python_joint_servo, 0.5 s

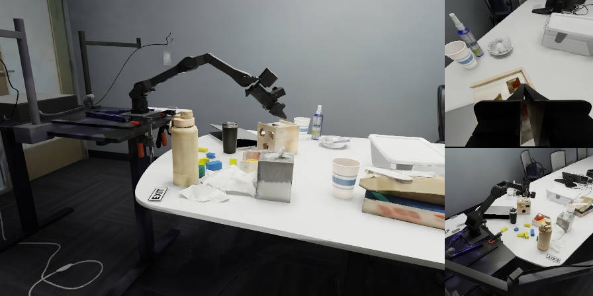R joints 8 155 126 -13 -13 -12, 663 131 179, 68 32 -66, 43 -90 0, 0. Camera 827 -1191 421, -31 91 -29, 95 33 0
arm.servo_j([0.136, 2.703, 2.192, -0.232, -0.233, -0.202])
arm.gripper.move(0.000)

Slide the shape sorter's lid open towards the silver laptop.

arm.servo_j([0.135, 2.744, 2.208, -0.223, -0.238, -0.213])
